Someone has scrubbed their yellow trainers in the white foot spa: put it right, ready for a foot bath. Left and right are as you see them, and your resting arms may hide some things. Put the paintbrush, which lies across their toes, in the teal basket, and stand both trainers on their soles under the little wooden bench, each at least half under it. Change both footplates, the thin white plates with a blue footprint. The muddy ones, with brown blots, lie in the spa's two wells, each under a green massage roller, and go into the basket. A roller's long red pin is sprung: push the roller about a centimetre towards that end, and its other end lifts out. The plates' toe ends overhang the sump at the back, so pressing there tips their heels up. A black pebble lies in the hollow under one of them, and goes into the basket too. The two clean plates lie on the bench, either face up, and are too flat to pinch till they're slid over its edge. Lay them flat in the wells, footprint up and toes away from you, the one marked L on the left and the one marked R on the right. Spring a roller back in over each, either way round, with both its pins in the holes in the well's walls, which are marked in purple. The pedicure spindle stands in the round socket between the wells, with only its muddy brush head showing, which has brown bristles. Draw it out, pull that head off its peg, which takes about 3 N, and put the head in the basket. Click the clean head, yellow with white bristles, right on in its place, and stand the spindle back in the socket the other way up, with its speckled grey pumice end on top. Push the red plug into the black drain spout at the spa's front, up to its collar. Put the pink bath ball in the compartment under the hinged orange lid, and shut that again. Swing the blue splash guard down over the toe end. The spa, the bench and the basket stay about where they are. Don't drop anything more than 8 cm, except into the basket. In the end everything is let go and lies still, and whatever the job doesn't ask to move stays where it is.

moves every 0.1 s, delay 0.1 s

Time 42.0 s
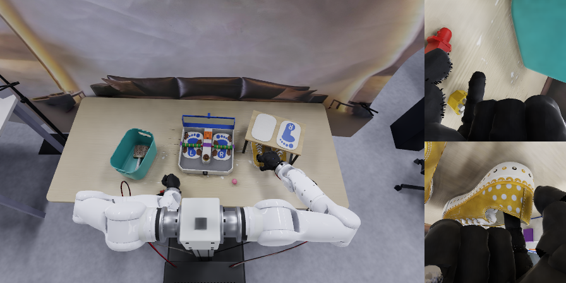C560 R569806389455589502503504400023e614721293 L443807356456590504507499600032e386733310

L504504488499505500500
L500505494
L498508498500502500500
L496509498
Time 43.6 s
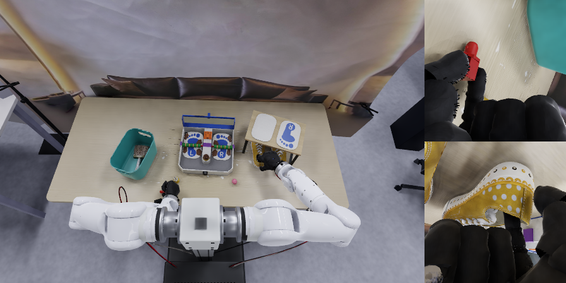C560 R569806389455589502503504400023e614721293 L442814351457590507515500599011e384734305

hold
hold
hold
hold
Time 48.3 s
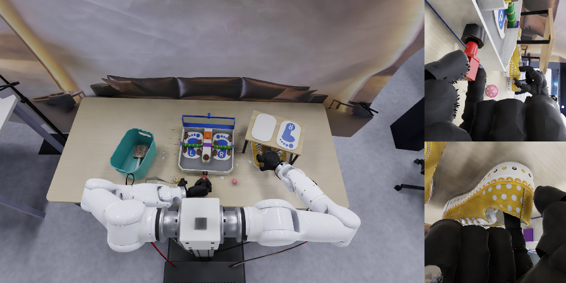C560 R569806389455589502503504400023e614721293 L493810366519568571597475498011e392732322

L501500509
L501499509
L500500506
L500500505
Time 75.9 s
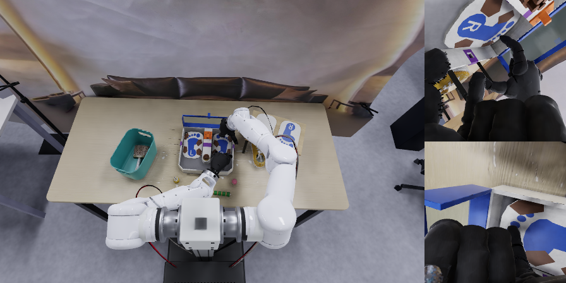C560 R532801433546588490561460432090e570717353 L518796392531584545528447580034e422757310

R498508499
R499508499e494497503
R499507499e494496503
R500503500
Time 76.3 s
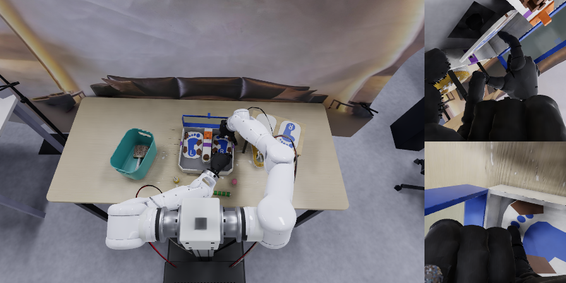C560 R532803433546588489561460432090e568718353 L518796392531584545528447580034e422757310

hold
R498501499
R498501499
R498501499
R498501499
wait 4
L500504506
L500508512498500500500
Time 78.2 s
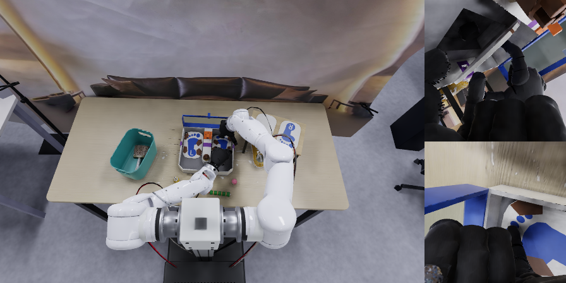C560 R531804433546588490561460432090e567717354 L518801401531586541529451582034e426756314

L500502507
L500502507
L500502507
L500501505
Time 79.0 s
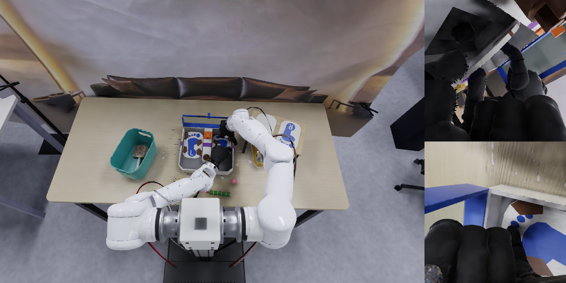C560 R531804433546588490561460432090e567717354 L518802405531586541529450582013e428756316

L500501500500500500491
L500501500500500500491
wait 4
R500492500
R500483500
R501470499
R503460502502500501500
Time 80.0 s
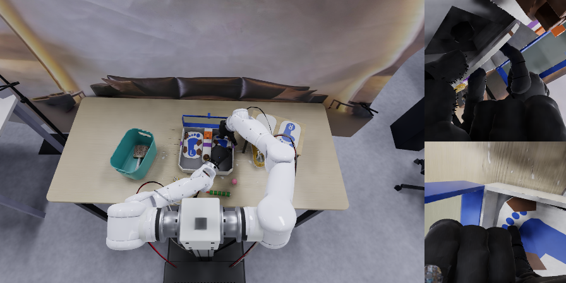C560 R531801431547588488561458433090e570716353 L518802405531586541529450582013e428756316

R503460504503500502500
R504461500504501504480
R505460495505502506480
R507458493505502506492e534479487
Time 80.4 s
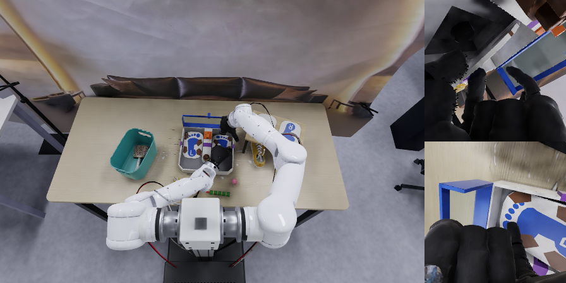C560 R532788429544589490563461432076e579711351 L518802405531586541529450582013e428756316

R504471497504501504500e521482493
R507472497504501503484
R507467491504502506483
R509460490506503508493
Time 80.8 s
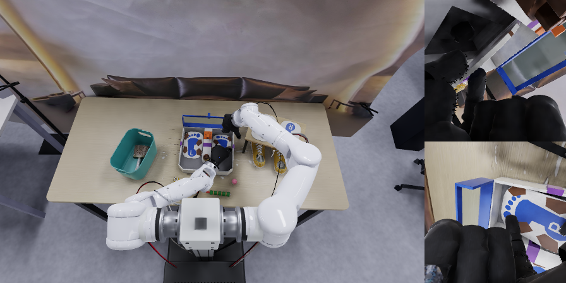C560 R533777425537592492564468430058e589706347 L518802405531586541529450582013e428756316

R506471495505502505500
R507476490504503506490 L500494501
R509474482504506510489 L500489502
R513473481504507511500 L500486504
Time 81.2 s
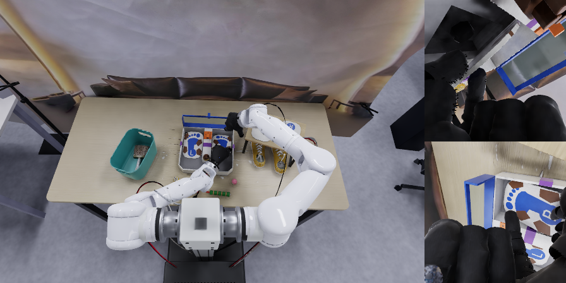C560 R536767419527596494564478427046e599703339 L518802405531586540529451582012e427755316

R513480476504507512500 L501476506
R513484472504508514500 L502467508
R511490479503507509500 L502471508
R510494482502506508500 L502469506501500499495
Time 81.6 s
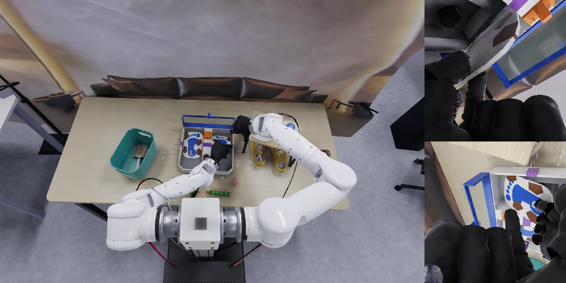C560 R541761409510599496560491420044e611701325 L518794406531586540529452583009e425754318

R509495479502507511500 L501464505
R513497478502508510500 L502459507
R511497480502507508500 L502462506
R509497484502506507500 L501466505
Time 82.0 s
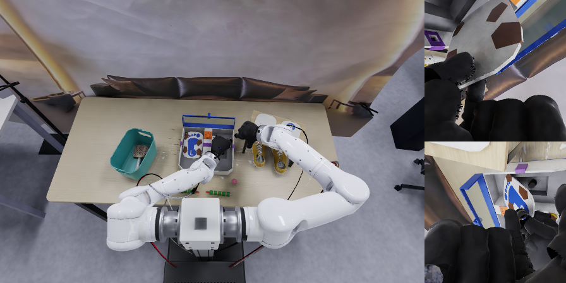C560 R544760400496600497553500415044e617699313 L518783408531587539529453583004e423752321

R508498487501505506500 L501469504
R507498490501504505500 L501473504
R506497493502504504500 L502478503
R505497495501503503500 L501482503
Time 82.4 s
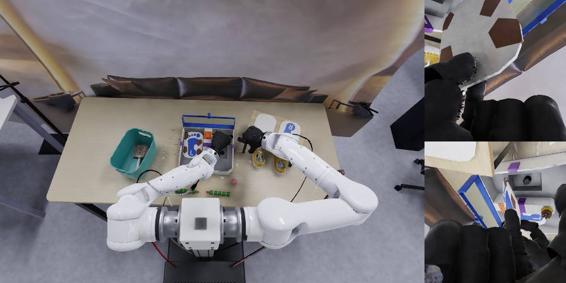C560 R546760394487599498548505412044e619697305 L518774408531587539529453583002e421750323

R505497496501503503500 L501485503
R505497498501503502500 L501486503
R505497498501502502500 L501486503
R504497498502502502500 L501485502
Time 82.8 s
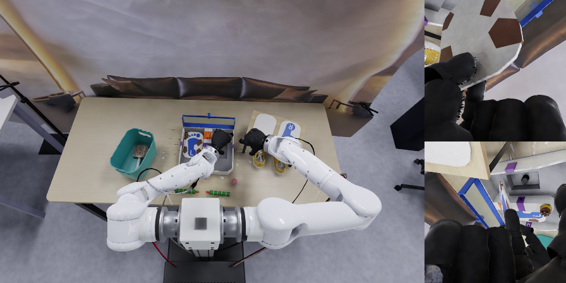C560 R547760392483599498546506411044e620696301 L518770409531587539529452583002e421750324

R505497498501503502500 L501485502
R504497499 L501487502
R504497502 L501491502
R503497503 L500493502
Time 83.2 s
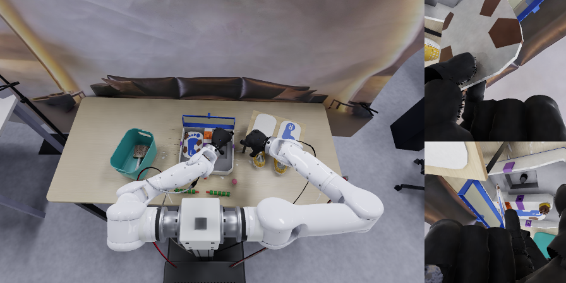C560 R548761390481598499544507411044e620695299 L518768409531587539529452583002e421749324

R503497503 L500494502
R503496503 L501494502
R503496503 L501494501
R502497503 L501494501
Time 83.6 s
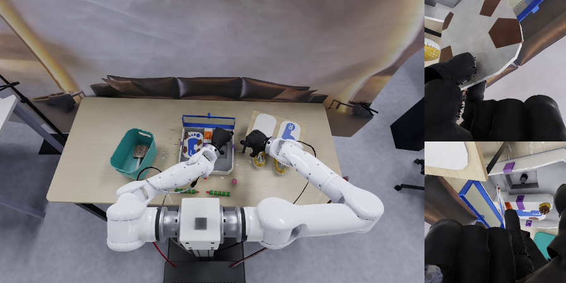C560 R548761390481598499544507410044e620695299 L518767409531587539529452583002e420749324

R501497503 L501495501
R501498502 L500497501
L500498501
hold
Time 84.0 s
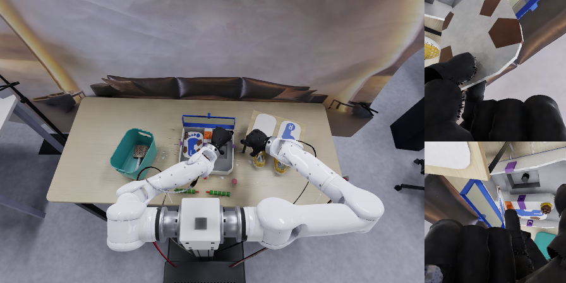C560 R548760391481598500543508410044e620695299 L518766409531586540528451583002e420749325

hold
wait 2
R493503501502501500500 L493496498
R486507501503501501500 L485491497501500499500
R473514497503500502500 L475487496
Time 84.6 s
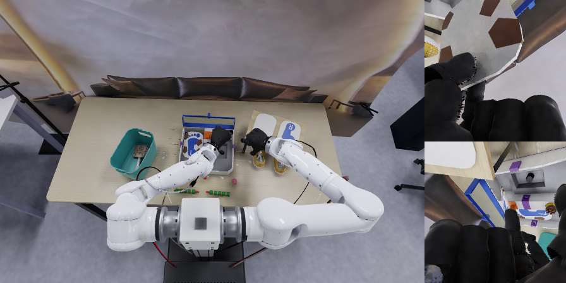C560 R547760392481598503541511410044e620696300 L517765409532586541528450582002e418749324

R468517498503501501500 L470485494500501499500
R464518497503501502500 L468483494
R476512496 L480489496
R477513495502500501495 L480489496500500499500
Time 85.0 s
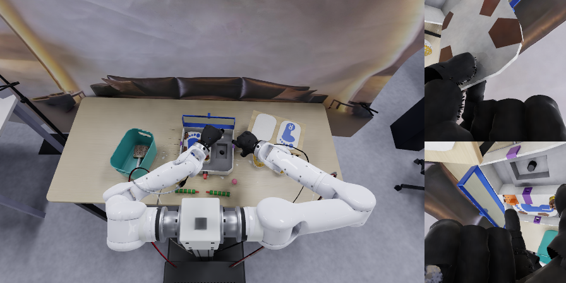C560 R537765393479597509539517409044e619700306 L506758407533585541528449581002e408746321

R472514499504501501495 L474487494499500498500
R463518496503500502500 L467483495
R475514496 L478488496
R475514496502501501500 L478489496501500499500
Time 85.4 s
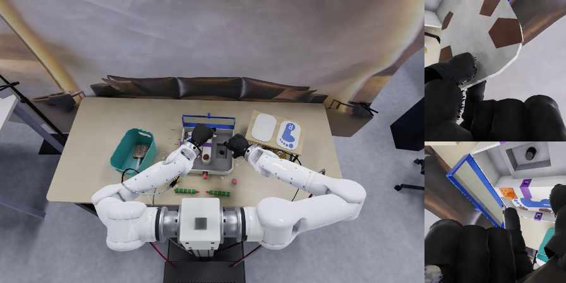C560 R527769393478596515537523410039e616705312 L496753405534584541527449582002e399742317

R472516500504502501500 L473487494500501498500
R464519497504501502500 L467484494
R477514497 L478488496
R476515496502500501500e488521510 L477490496500500499500
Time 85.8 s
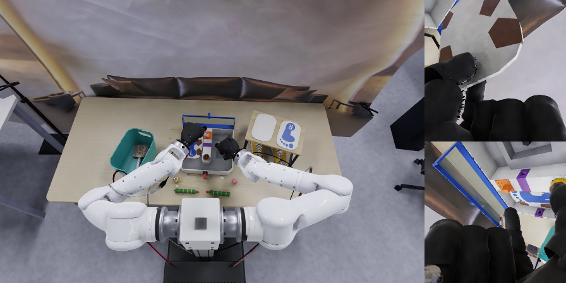C560 R516774393477595522533529410039e611712319 L486747403536583542526448581002e390737312

R472516500504502501500e483526513 L471490494
R465519498503502502500 L464489495501500499500
R476513497 L477493496
R477514497502500501500 L475496496
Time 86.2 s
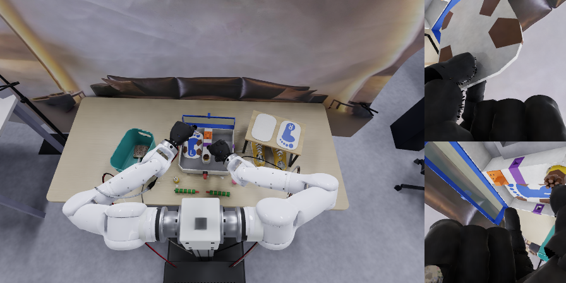C560 R506779394476593528530534411039e604721324 L475742401538582542526447581002e381730305

R472515500505502502500 L470495494499500499500
R465519497504502502500 L462494495e478471475
R476515496 L474497496500500500500
R477514497502500501500 L474500496500500499500
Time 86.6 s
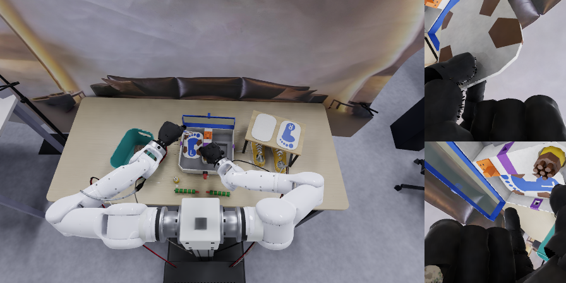C560 R496784394475591534527540413039e596729329 L464739399539582542525446581002e374720298

R473515500504502501500 L469501495
R466519498504501501500e468530501 L461501496
R476514497e478524496 L473502497500499500500
R479515497502502501500 L473505497
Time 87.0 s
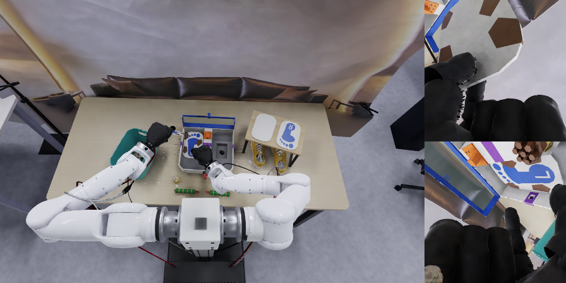C560 R486788394474588540525546415039e586737331 L452738397542580543524445580002e369707292

R474514500504502501500 L468507496
R467517498503502502500 L460508497499499500500
R478513498e477520490 L472507497
R486509497501500500500e485517487 L472510497
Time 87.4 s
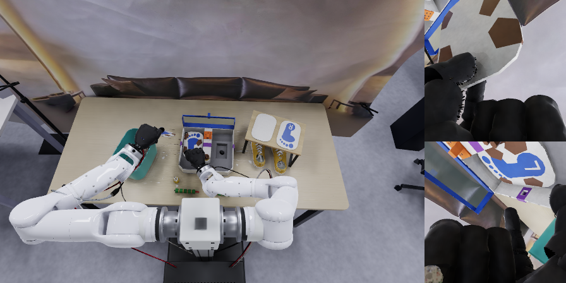C560 R476793395474585546521551417039e576744330 L441739395543579543523444580002e367692289

R490509498501501501500 L468509496499500499500
R487508498 L460511496
R490505498501500500500 L472510497
R495502498e495509489 L472509497499500500500
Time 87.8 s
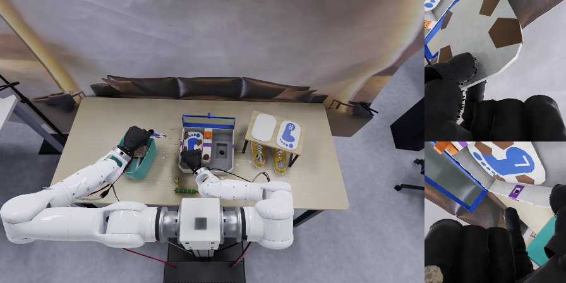C560 R472796395474584547520553418039e571748327 L429741394544579543523444580002e367682288

R498502497e498509487 L468508495
R499503497 L459511496
R499501498 L472509497499499500500
R498501498 L472511497
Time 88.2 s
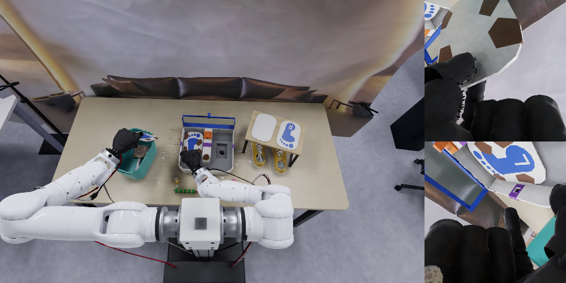C560 R472796395474584548520553418039e570750324 L418743392545578543523443579002e368677288

Re498506491 L469514496499499499500
Re498506490 L463517496
R500501499 L471525497499499499500
L479534498
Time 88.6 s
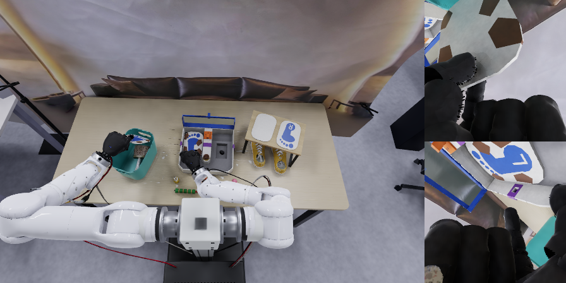C560 R471796394474584548520553418039e570751322 L406748390546577543522443579002e368679288

L486531498
L492530499
Re498505491 L496533499
Re498505491 L498528499
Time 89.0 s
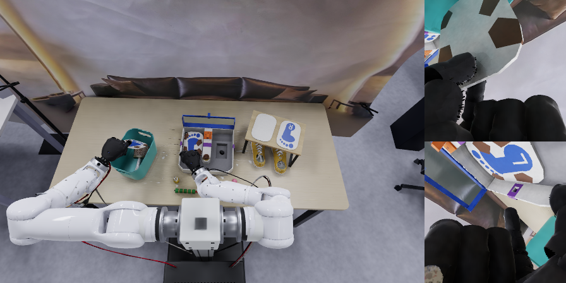C560 R471796395474584548521553418039e570752322 L402760389546577543522443579002e367689288

L497524500
L498522500
L498521500
L498517500
